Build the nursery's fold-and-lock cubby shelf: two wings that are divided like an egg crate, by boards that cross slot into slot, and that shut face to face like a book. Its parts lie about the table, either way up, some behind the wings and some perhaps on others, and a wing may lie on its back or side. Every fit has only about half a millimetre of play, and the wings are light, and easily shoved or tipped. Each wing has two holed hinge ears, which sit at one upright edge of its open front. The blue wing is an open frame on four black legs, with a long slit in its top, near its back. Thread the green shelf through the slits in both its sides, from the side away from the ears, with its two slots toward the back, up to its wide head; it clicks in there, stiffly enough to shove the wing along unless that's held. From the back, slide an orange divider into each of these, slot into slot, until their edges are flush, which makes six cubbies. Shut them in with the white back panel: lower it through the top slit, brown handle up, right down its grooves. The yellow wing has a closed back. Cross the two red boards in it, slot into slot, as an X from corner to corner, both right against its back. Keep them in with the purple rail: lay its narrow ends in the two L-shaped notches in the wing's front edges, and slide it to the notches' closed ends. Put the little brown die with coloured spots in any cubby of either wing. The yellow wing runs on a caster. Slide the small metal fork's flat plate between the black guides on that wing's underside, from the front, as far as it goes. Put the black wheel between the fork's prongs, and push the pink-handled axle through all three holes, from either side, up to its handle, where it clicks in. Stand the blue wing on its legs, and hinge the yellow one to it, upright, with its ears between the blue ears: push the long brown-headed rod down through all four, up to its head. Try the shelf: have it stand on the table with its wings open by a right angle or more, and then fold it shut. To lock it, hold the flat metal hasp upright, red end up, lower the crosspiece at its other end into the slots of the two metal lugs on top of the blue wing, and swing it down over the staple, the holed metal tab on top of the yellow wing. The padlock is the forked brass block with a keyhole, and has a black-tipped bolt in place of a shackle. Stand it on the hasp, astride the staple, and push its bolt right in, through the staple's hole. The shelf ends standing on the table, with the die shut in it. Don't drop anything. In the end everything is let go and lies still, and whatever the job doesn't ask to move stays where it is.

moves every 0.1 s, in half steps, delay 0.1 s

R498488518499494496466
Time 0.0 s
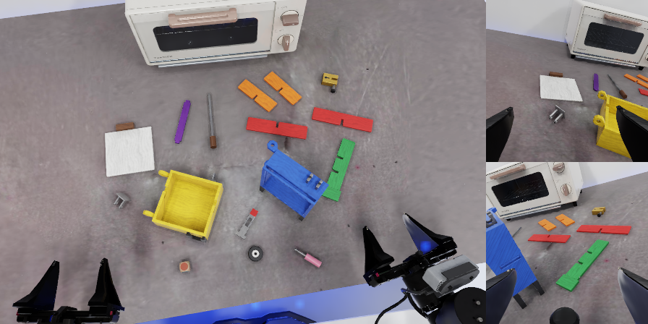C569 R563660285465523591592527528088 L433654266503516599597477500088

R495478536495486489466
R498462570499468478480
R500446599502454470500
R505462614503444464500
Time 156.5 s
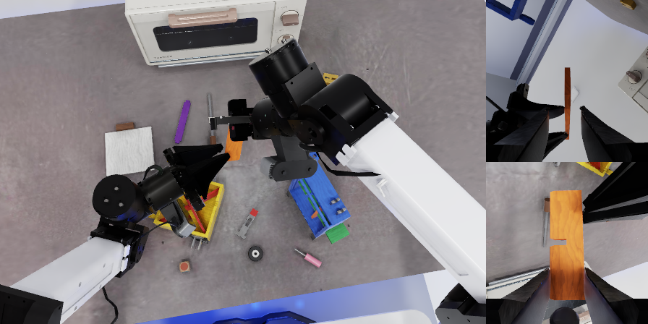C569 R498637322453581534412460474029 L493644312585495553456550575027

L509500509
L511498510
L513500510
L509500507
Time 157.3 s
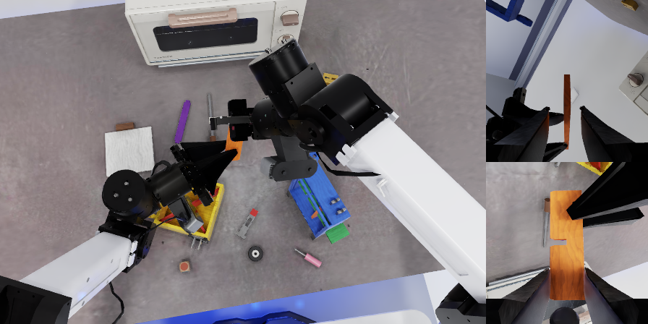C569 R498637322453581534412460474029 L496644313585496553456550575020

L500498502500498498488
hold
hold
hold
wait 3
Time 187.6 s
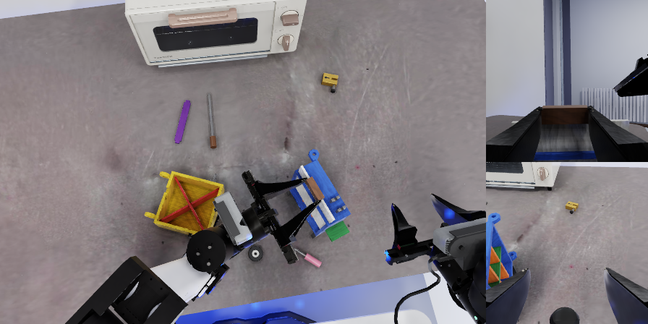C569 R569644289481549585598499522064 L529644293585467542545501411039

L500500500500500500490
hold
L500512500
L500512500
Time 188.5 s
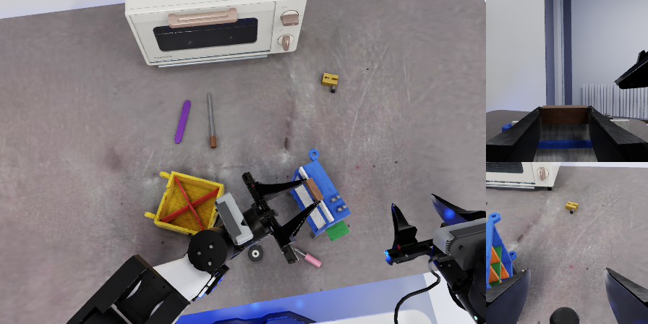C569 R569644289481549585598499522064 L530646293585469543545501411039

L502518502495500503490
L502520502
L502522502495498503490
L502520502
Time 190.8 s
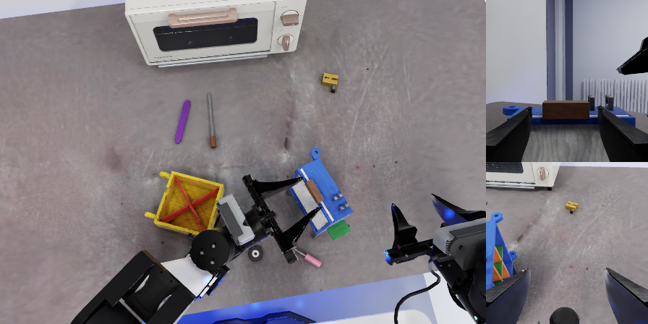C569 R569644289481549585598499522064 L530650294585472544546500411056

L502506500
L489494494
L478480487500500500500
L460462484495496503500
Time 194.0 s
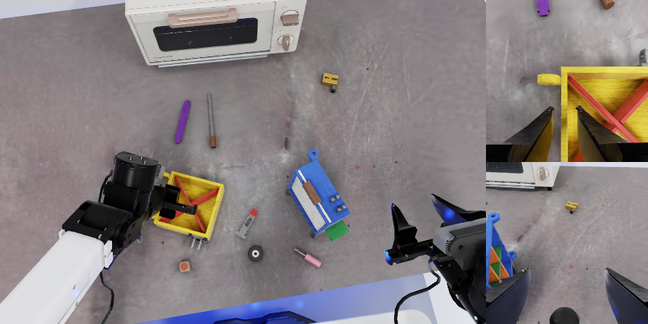C569 R569644289481549585598499522064 L461675302513588547596500473021

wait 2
L501510506
L503518510
L503518508502500500500
L501514506
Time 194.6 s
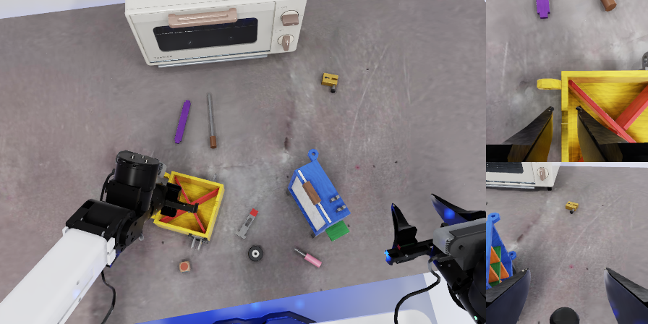C569 R569644289481549585598499522064 L461676304513587547596500473021

L501516506
L501518504
L502514502
L502514502
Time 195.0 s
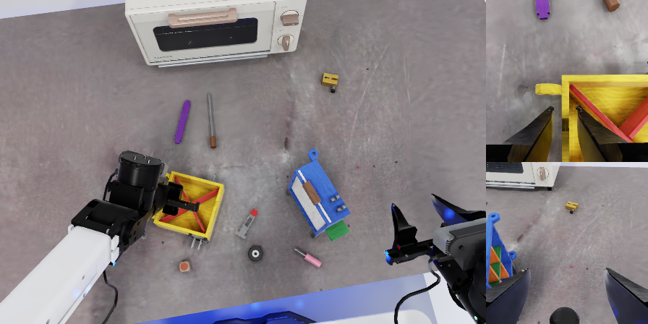C569 R569644289481549585598499522064 L462679305513587548596501473021

L502516502
L502518500
L500512500
L500506498
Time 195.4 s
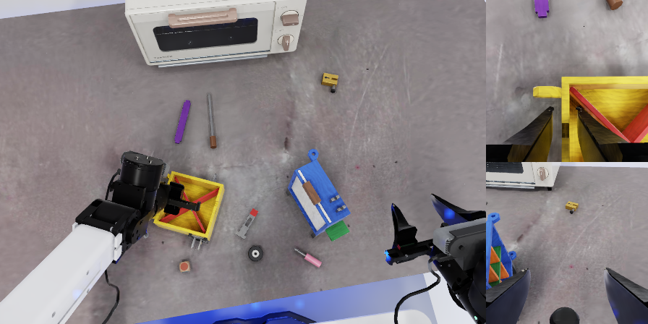C569 R569644289481549585598499522064 L462681306513587548596501473021

L500504498498500500480
L500504498498500500480
L500504498498500500493
L500504498498500500495
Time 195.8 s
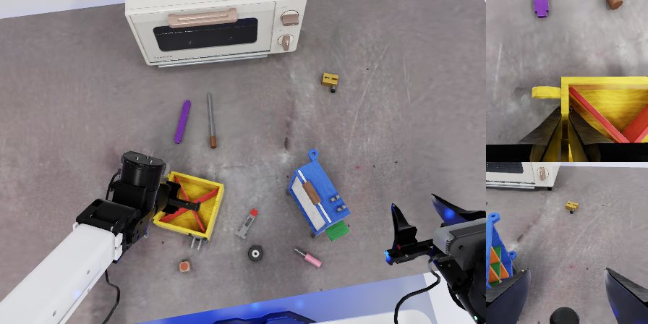C569 R569644289481549585598499522064 L462681306513587548596501473006

L500504498498500500495
L500504498498500502495
L501504496
L500502498
L498502498
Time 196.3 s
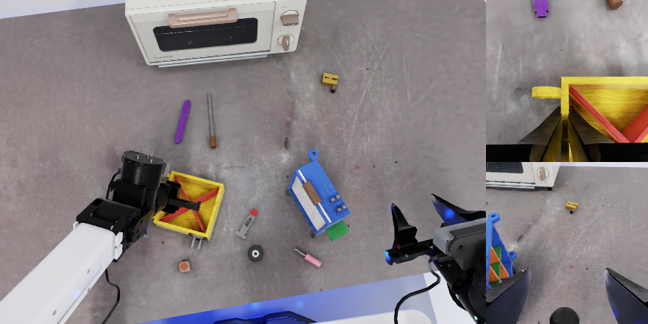C569 R569644289481549585598499522064 L462681306513587548596500473006

L499504496
L501504496
L500502498
hold
hold
hold
L498502498
L498502498
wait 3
L500484500
L500466500
L502442516511506508495
L509418540525510511495
L518410563539514513495
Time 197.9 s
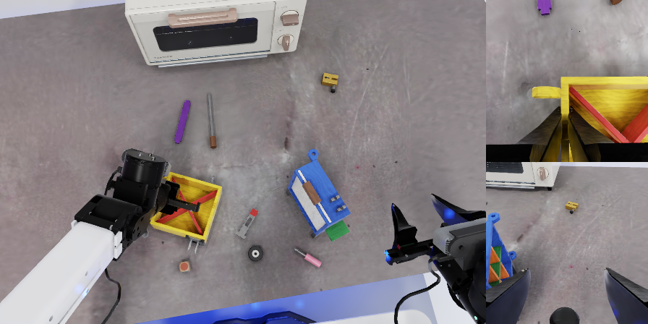C569 R569644289481549585598499522064 L461677306508588547596507471006

L517418567544516514495
L519426565546516518495
L521422567548516519495
L526422562548514521495
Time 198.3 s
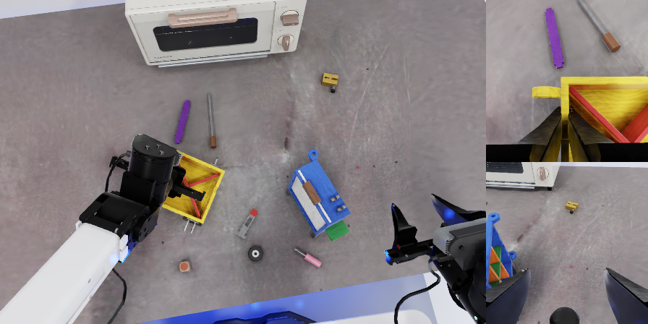C569 R569644289481549585598499522064 L464667315502576565590528465006

L526424560548514521495
L529430550547514525495
L530434545545512526495
L538440535543510528495
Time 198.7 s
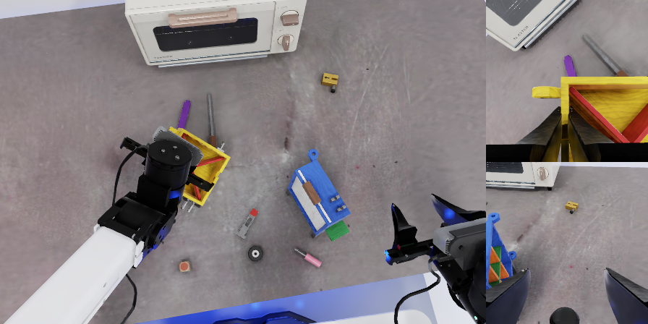C569 R569644289481549585598499522064 L468659323496559581578552466006

L540442530543510528495
L544446520540510530495
L544448514540508530495
L550450505538506530495
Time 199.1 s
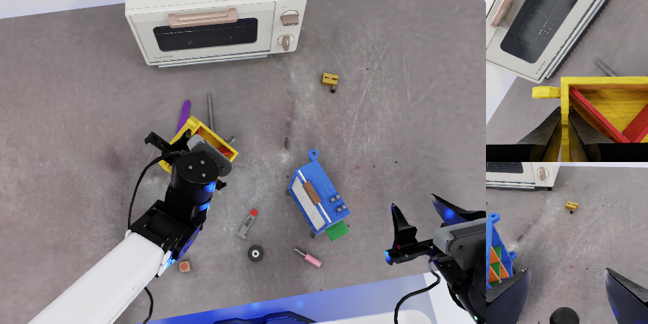C569 R569644289481549585598499522064 L476655325491540591560575473006

L553454499538506531495
L554458491536506533495
L551460485534506533495
L541462481530504534495
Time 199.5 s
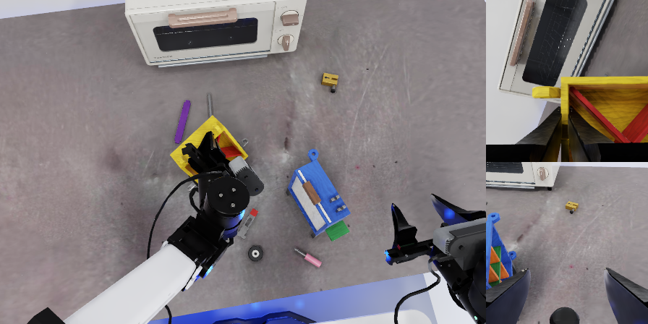C569 R569644289481549585598499522064 L486654323488522597537592484006

L533464482527502536495
L522476487523502538495
L518486488519502537495
L511502495517500525495
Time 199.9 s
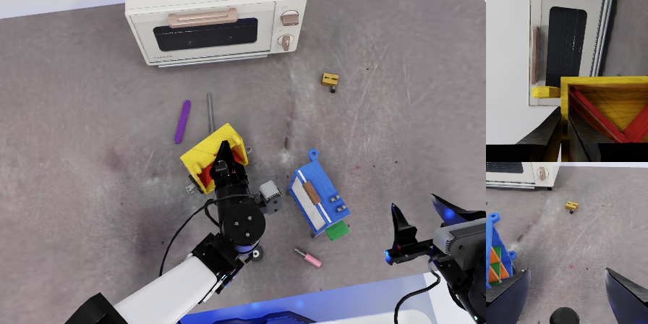C569 R569644289481549585598499522064 L492654319487508599508599493006

L506514497514500512495
L502508500510500499495
L502496502509502493495
L503484506509502491495
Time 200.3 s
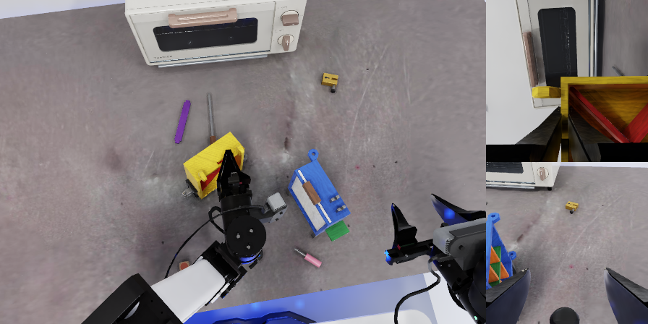C569 R569644289481549585598499522064 L493661317485503599496600496006

L503484506507504491495
L503484505507504493495
L503482505507504493495
L501482506505502493495
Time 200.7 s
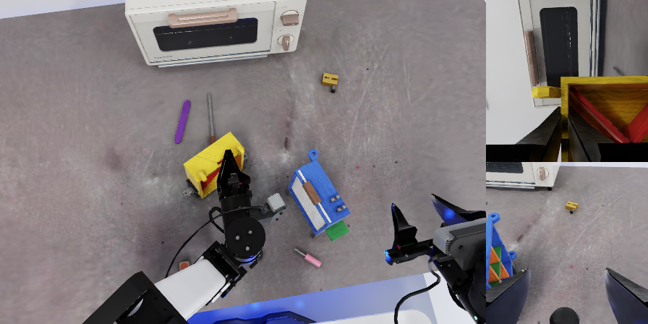C569 R569644289481549585598499522064 L493661317485502599496600497006

L503482506505502493495
L501484504505502493495
L502486502505502495495
L502488502
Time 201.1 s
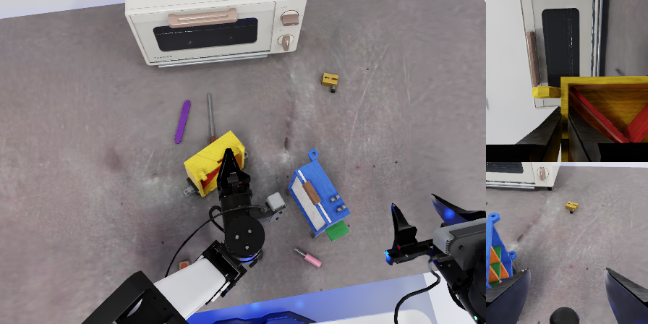C569 R569644289481549585598499522064 L493660318486501599498600498006

L500492502
hold
hold
hold
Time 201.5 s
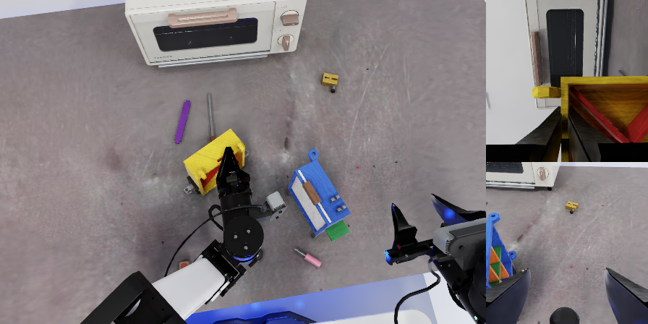C569 R569644289481549585598499522064 L493659318486500599499600499006

hold
L500506500
L500512500
L500514500502502500495
L500516500
L500514500
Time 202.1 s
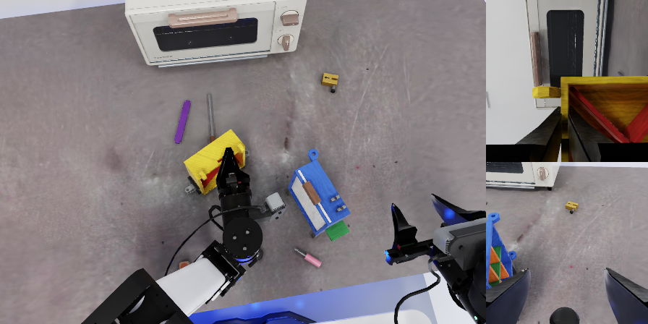C569 R569644289481549585598499522064 L493660318487499599500600501006

L498510498
L498508498
L500506500
L500506500
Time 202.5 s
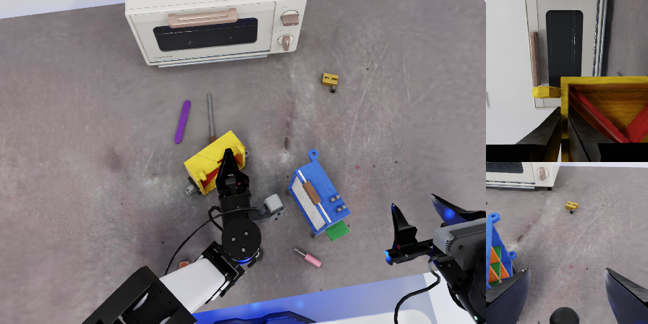C569 R569644289481549585598499522064 L493661318487499599500600501006

L500506500
L500506500
L500504500
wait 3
L500502500500500500517
L500502500500500500517
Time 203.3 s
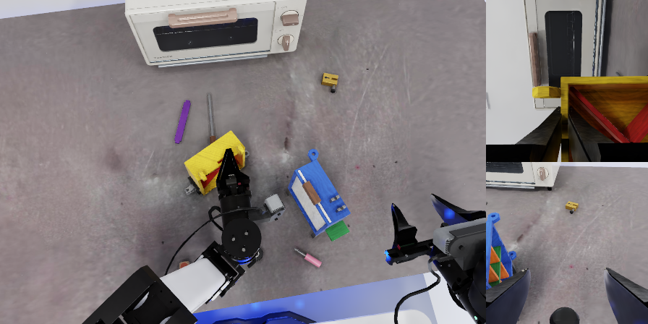C569 R569644289481549585598499522064 L493661318487499599500600501008

L500504500498500500512
L498506500
L498506500
L500502500
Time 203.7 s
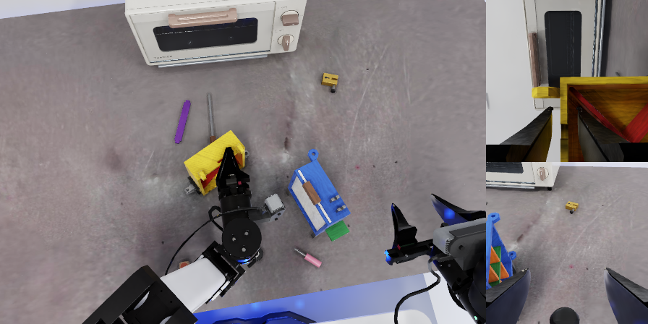C569 R569644289481549585598499522064 L493661318487499599499600501022

hold
L503500480
L505500462
L512500441493502495500
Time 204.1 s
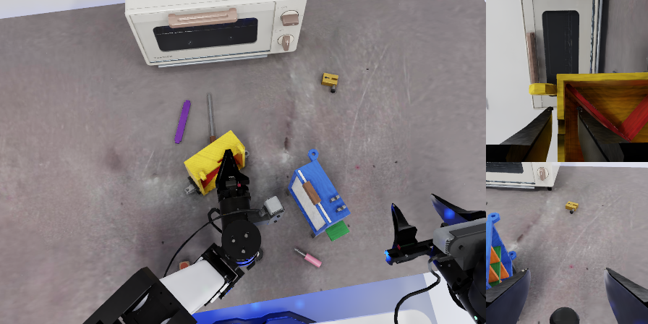C569 R569644289481549585598499522064 L493662316488500599499600500022

L512500431483502490500
L510508425467502479531
L509518422451504473531
L508526428444506470517
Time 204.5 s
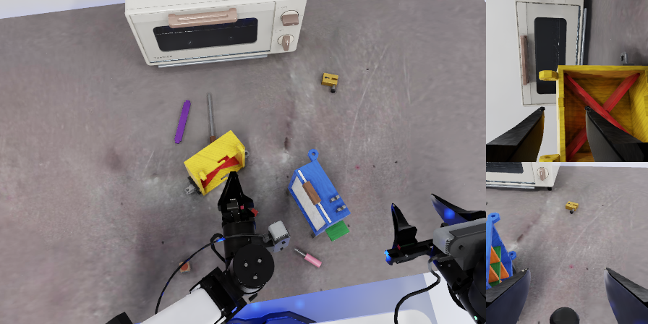C569 R569644289481549585598499522064 L496661303491515599508599486043

L507534432440508469500
L509536437438508469500
L509532437438508467500
L510530439440508467500
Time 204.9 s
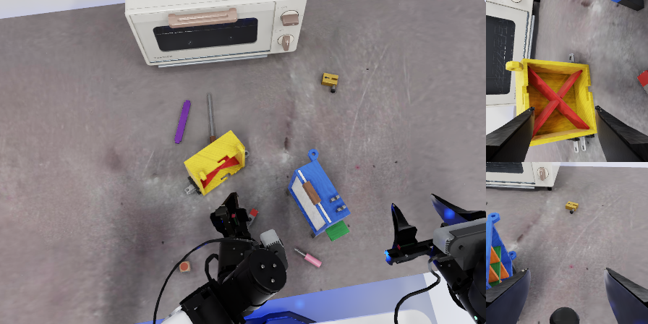C569 R569644289481549585598499522064 L497664291503550586525583451052

L510528443440506467500
L512526445440508467500
L514526445440508467500
L518530446440510467500
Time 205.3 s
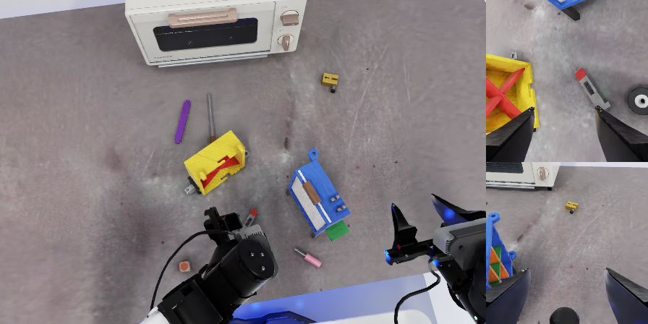C569 R569644289481549585598499522064 L499669281520576561537552423052

L522532446440510467500
L522536457448510471500
L523540465455508474500
L519536478470506482500
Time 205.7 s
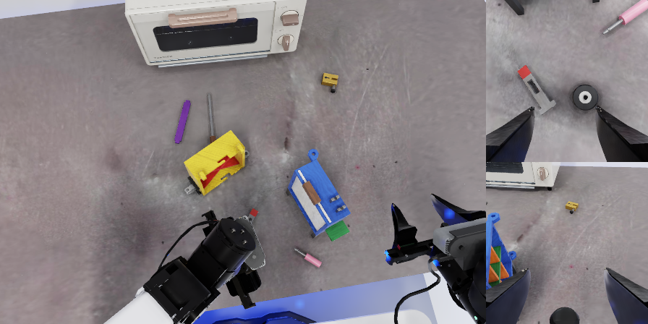C569 R569644289481549585598499522064 L502675273538587530540514409052

L518530488482506485500
L515514496491504491500
L508504499497504495500
L506498499
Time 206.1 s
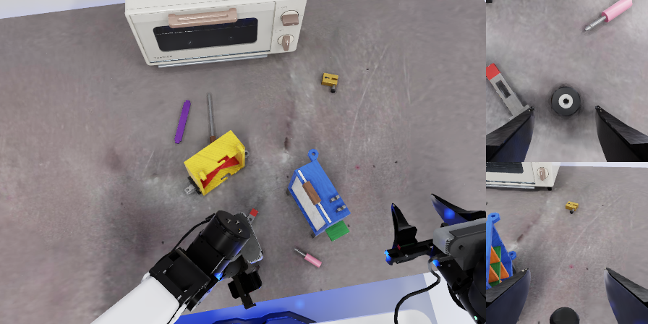C569 R569644289481549585598499522064 L504681271545587519539500408052

L504496501
L504496501
L504496501
hold
hold
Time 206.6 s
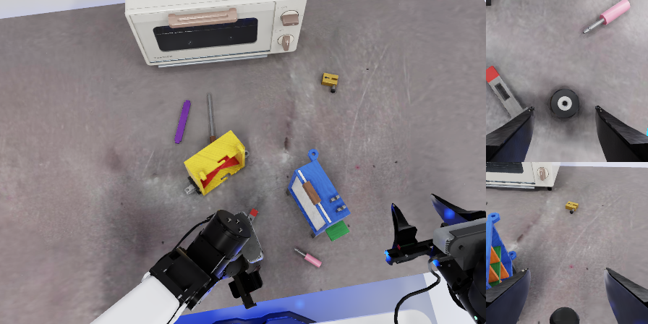C569 R569644289481549585598499522064 L504681271545587519538500408052

hold
hold
L504510501500490500500
L508518503500480498500
